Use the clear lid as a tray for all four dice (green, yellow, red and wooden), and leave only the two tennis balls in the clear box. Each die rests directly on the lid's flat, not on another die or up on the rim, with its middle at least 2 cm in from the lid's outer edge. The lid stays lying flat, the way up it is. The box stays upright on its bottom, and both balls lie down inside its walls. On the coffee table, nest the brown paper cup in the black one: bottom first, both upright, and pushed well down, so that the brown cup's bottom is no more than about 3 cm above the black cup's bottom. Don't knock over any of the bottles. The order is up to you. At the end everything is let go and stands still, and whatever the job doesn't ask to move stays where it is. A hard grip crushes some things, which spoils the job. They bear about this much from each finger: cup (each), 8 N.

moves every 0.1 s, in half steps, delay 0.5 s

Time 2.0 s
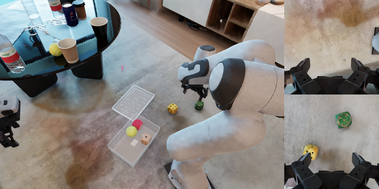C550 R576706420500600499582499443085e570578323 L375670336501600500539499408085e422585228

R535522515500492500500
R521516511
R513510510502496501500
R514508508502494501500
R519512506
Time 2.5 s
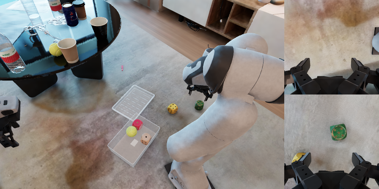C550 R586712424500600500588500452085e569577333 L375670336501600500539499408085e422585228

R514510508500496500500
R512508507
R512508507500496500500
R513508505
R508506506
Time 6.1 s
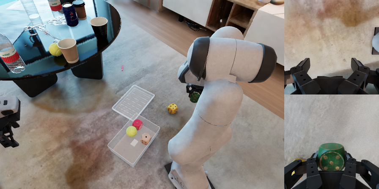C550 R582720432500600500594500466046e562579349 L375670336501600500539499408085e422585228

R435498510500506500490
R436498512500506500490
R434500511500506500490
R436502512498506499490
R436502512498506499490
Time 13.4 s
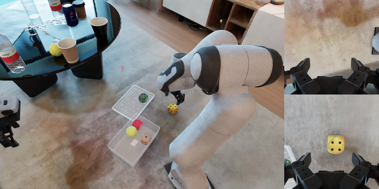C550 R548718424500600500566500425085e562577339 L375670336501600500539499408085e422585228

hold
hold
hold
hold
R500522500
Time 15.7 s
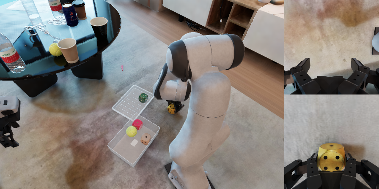C550 R551738423500600500565500424046e549582357 L375670336501600500539499408085e422585228

R472472514499468497490
R467490516500462500490
R464492519500462500490
R458496521498464499490
R457500525498464499490
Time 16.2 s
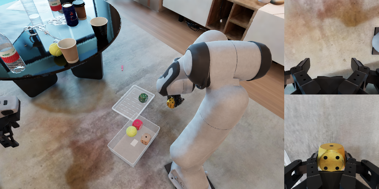C550 R548723424500600501567501425046e558578346 L375670336501600500539499408085e422585228

R454500526500462500490
R455500524500462500490
R455500524498464499490
R454502526498464499490
R454502526500462500490
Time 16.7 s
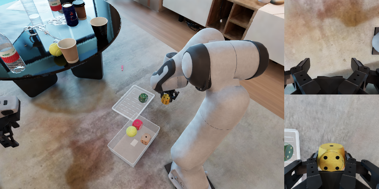C550 R538720429500600500588500453046e556578346 L375670336501600500539499408085e422585228

R453500524499462502490
R455500524497464501490
R454500526498464499490
R452502525500462500490
R453502524500462500490
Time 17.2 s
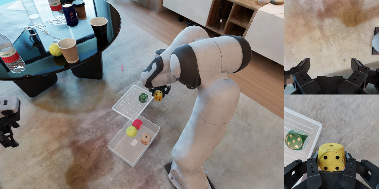C550 R525720436500600501600500491046e548580351 L375670336501600500539499408085e422585228

R455500524497464501490
R454500526498464499490
R454500526500464500490
R455502524500464500490
R455502524497462501490
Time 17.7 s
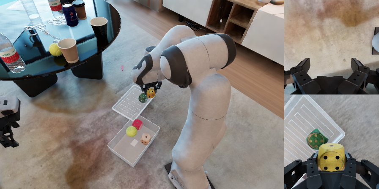C550 R514720441500600501597500523046e542582355 L375670336501600500539499408085e422585228

R454500526497462501490
R473500517500480500490
R477502512500484500490
R477502512498478499490
R469502517498478499490
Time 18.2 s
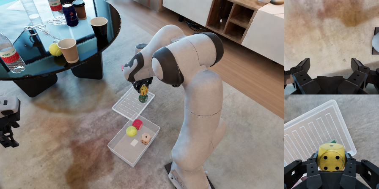C550 R501720447500600501583500556046e536585360 L375670336501600500539499408085e422585228

R482502512498486499490
R488502508500490500490
R489500506500488500490
R485500509500488500490
R485502509500490500490
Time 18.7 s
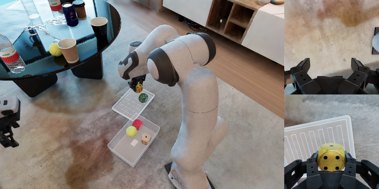C550 R493719451500600500568500573046e533588363 L375670336501600500539499408085e422585228

R488502508500490500490
R486502507500488500490
R491502507498492499490
R498502506
hold
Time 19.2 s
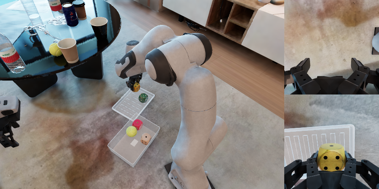C550 R490719453500600500560500580046e531590365 L375670336501600500539499408085e422585228

hold
hold
hold
hold
hold
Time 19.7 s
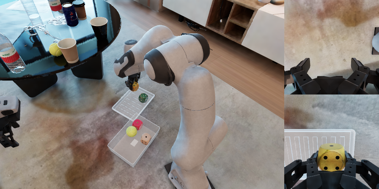C550 R488719454500600500555500584046e530591366 L375670336501600500539499408085e422585228

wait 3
R498518499
R498536499
R497554501
R499554502
R497546501
R497538501
R497532501
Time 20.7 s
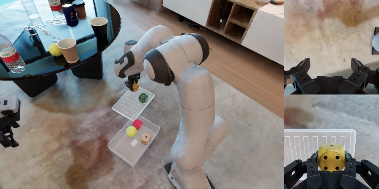C550 R488723454501600499554500584046e529592368 L375670336501600500539499408085e422585228

R499528502
R499514502501500503523
R497502501501500503523
R500500500500500500523
R501500498500500500516
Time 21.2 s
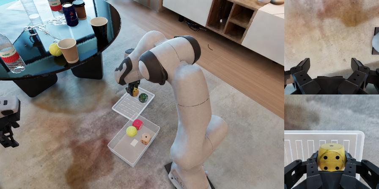C550 R487735454501600499554500584046e526597373 L375670336501600500539499408085e422585228

R501474498500500500507
R500448500
R502414496
R502404494
R494400482504502506516
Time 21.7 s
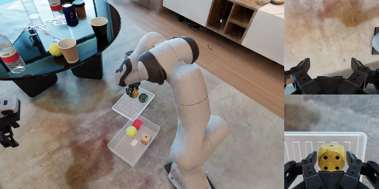C550 R487737454500600500554500584069e526597373 L375670336501600500539499408085e422585228

R486400472510504513516
R479404458514504519513
R473408452517504522500
R469412450517504522500
R471410451517504522500
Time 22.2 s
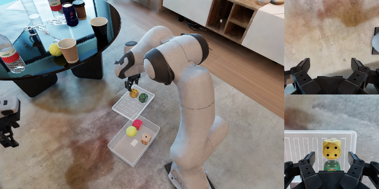C550 R487719454499600500554500584070e532590366 L375670336501600500539499408085e422585228

R470408453517504522500
R472408453518504525500
R471410451516504524500
R471410451516504524500
R469410454517504522500
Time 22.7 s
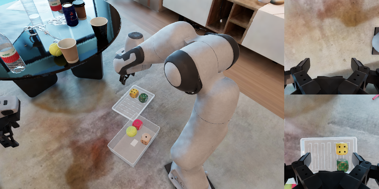C550 R479693444481597514557499582085e545580347 L375670336501600500539499408085e422585228

R467410454517504522500
R464412457515504521500
R462410462517504522500
R456412471517504522500
R453414473516504524500
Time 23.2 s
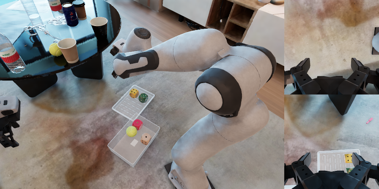C550 R471668433461587530560499580085e560576327 L375670336501600500539499408085e422585228

R455430483514498523500
R462444488512492523500
R471462496509482521500
R475468498508474523500
R476472501507470525500
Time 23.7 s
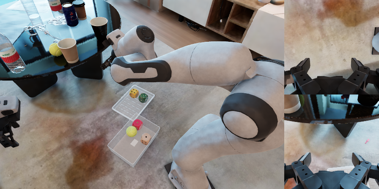C550 R460643424446572544563499578085e570578316 L375670336501600500539499408085e422585228

R475470498507470525500
R474470495507470525500
R474472500507470525500
R475474502507470525500
R472474504507470525500
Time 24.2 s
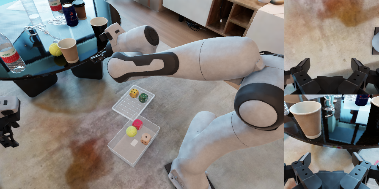C550 R450629422425552541549503587085e580581329 L375670336501600500539499408085e422585228

R472472505508470523500
R472476505508470523500
R472476505506472522500
R474478506506472522500
R483490504503484512500
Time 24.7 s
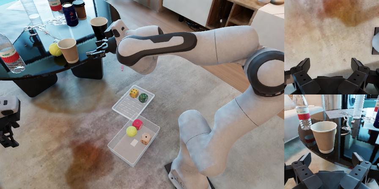C550 R444622421409534523526504597085e594591356 L375670336501600500539499408085e422585228

R495498502
R500502494
R500502496
R500504500
hold
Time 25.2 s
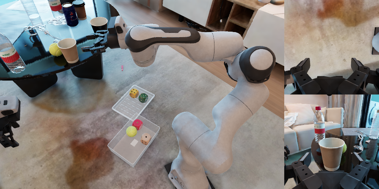C550 R437615423401514500501500600085e600611380 L375670336501600500539499408085e422585228

hold
hold
R484512497
R468524499
R452530499
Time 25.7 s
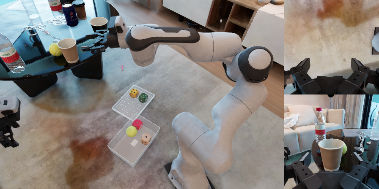C550 R437615423401514500500500600085e599612382 L375670336501600500539499408085e422585228

R451522503
R455512505
R456510505
R459506504
R462504503
R468502504
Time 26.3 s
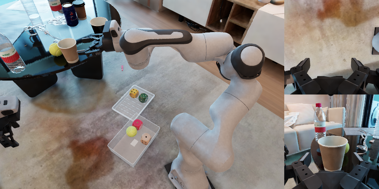C550 R430620422401514500500500600085e594613386 L375670336501600500539499408085e422585228

R471502503
R483502504
R494502504
R501500503501500498490
R502500501501500498490
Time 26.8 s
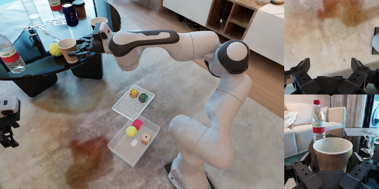C550 R420622422401514499500500600085e584614392 L375670336501600500539499408085e422585228

R500500500500500500493
hold
R499486502
R500474500
R498462499501500503500
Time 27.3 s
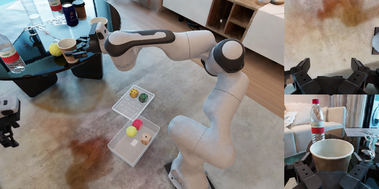C550 R417622422401514500500500600079e581614393 L375670336501600500539499408085e422585228

R500464500
R500452500500500504500
R502440501500500504500
R502430501500500506500
R503432503
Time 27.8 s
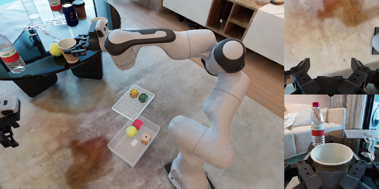C550 R417617422401513500500500600075e581612392 L375670336501600500539499408085e422585228

R508436517500500506500
R515438526
R526456541498502504500
R531468550
R535486556500504500500
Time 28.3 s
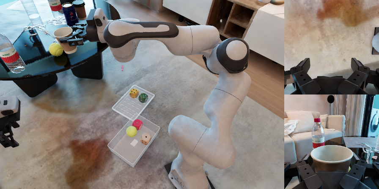C550 R417603422400508500500500600075e581609389 L375670336501600500539499408085e422585228

R533494555
R532498557500504500500
R534498558
R534498558500502500500
R535500556500502500500
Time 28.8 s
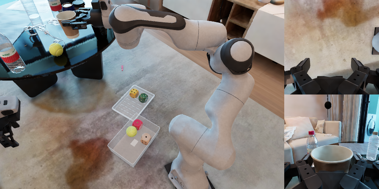C550 R423591432400505502502500600075e584608387 L375670336501600500539499408085e422585228

R534500558
R532500557502504501500
R520498535
R515500526
R516498529
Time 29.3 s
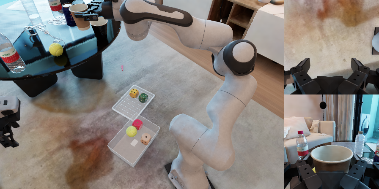C550 R432591448400505506506500600075e588610387 L375670336501600500539499408085e422585228

R522498540500502500500
R514500523
R506500511
R507498514
R511498520
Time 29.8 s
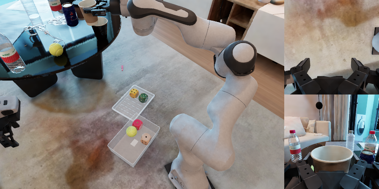C550 R439591459400505508508500600075e589612388 L375670336501600500539499408085e422585228

R509500515
R506500511
R504500510500502500500
R505498513
R504498510
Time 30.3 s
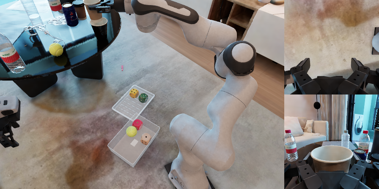C550 R443591465401505509509500600075e590613389 L375670336501600500539499408085e422585228

R501498507
hold
hold
hold
hold
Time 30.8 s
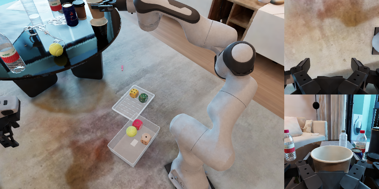C550 R445591469401505510510500599075e590614389 L375670336501600500539499408085e422585228

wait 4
R500516500 L506486518503492497500
R497532501 L510470537509484495500
R498546499 L515460552509482495500
R501546498 L517460553509480495500
R503544499 L519462552508478492500
R503540499 L516460550509478493500
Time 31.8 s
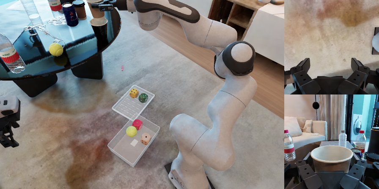C550 R444591469401506510510500599075e590615389 L375669337501600500541500409085e422585229

R501534498 L516462550509480493500
R502528496 L517462553509480495500
R502526496 L517462553509480493500
R502526496 L516462555509480493500
R503516499 L514462554509478493500
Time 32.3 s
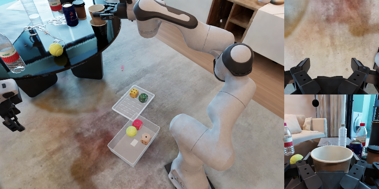C550 R444603470401506510510500599075e592620392 L379658351506599511559505419085e420583233

R503504499 L514464554509478495500
R503496499501500503510 L516464555509480495500
R501496498501500503510 L515464552509480493500
R501498498501500503507 L514464554509478493500
L516464555509478495500
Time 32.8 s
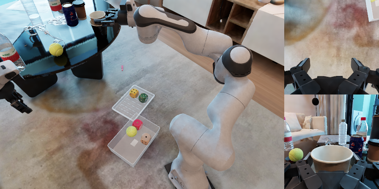C550 R444610469401506510510500599075e593623393 L383649363509598520572508431085e419581238

R521496496 L517466557509480495500
R544492495 L515466556509480493500
R564490492 L513468556509480493500
R566490489 L516468555509478493500
R557484489 L517466557509478495500
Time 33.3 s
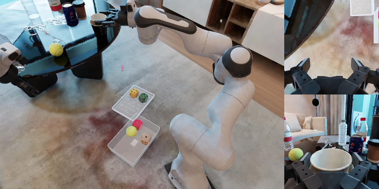C550 R444610469401505510510500599085e594624393 L387639377509595531585509448085e419579243

R554480490 L515466556509480495500
R553476492 L514468558509480495500
R556476491 L515470556510478496500
R552476489 L515470556510478496500
R550478491 L515470556509480495500
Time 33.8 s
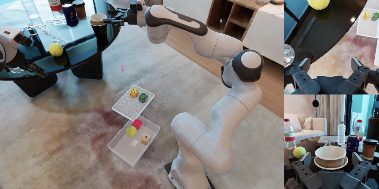C550 R457607468401504511511500599085e602625388 L391629392507591541594508466085e418578250

R528488495 L507482535503488497500
R508498497 L505486530503490497500
R494502500 L505484528506486496500
R496502500 L511480535507488499500
L507490525503492499500
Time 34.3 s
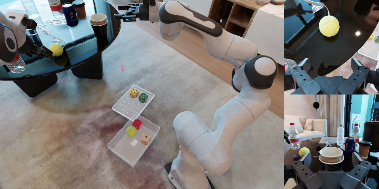C550 R471601467401504511511500599085e610625381 L396621406503586550599505486085e417577257

L501492518503492499500
L501492518503494499500
L506492518503494499500
L504494517
L501494513502494501500
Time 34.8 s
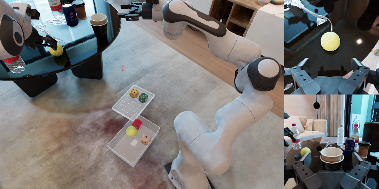C550 R473600466401504510510500599085e612625379 L398616414500584555600502496085e415577263

L503494514503494499500
L503494514
L500496511501496498500
L500498506
hold
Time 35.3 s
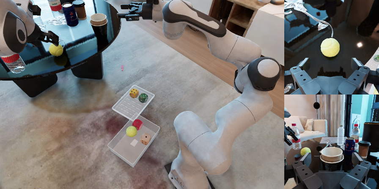C550 R473600466401504510510500599085e612625379 L399614418499583556600501501085e414577266

hold
hold
hold
hold
hold
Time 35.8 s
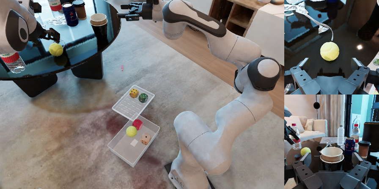C550 R473600466401504510510500599085e612625379 L399613421498582557600499505085e414577267

hold
L497520512
L496542524
L493560538
L494558539
L496550535
L499546534
L498538530502500501460
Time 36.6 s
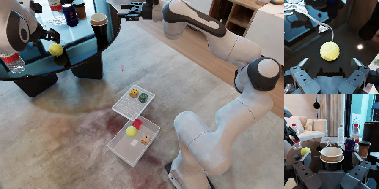C550 R473600466401504510510500599085e612625379 L399616422498582557600500505085e413577268

L498530525502500501460
L500512511500500500460
L501502503500500500460
L500498500500500500460
L501500498500500500460
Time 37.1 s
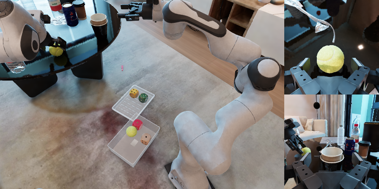C550 R473600466401505510510500599085e612625379 L398630431498582557600499505083e408578277

L501500498500500500460
L500500500500500500460
L503462484
L504426469
L514428447498510504490
